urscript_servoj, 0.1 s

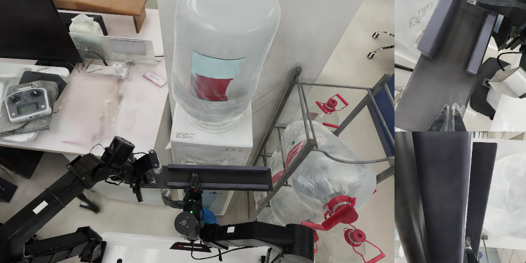R joints 79 96 35 50 77 -80, 233 -22 166, 100 3 -7, 7 2 100, 26. L joints -31 64 60 -55 19 33, 206 120 187, 20 -51 -83, -92 -38 1, 3. Camera -81 -44 932, 55 3 -84, 8 -100 1
servoj([1.3773, 1.6754, 0.6078, 0.8663, 1.3363, -1.3960]) # right
rq_move(180) # right
servoj([-0.5331, 1.1157, 1.0509, -0.9610, 0.3243, 0.5713]) # left
rq_move(245) # left

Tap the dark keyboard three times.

servoj([1.3767, 1.6745, 0.6080, 0.8639, 1.3365, -1.3936]) # right
rq_move(255) # right
servoj([-0.5261, 1.1156, 0.9627, -0.8604, 0.3276, 0.5785]) # left
rq_move(248) # left
